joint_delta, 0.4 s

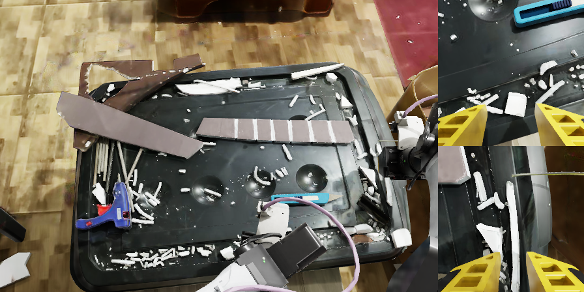R joints -23 113 93 -52 -7 -22, 419 -346 69, 33 0 -94, 0 -100 0, 23. L joints -56 93 62 -39 -21 -44, 246 -60 53, 47 -6 -88, -14 -99 -1, 45. Camera 71 17 866, 44 2 -90, 2 -100 -2

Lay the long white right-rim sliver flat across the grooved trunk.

R500500499501500500499 L492506490518492495499
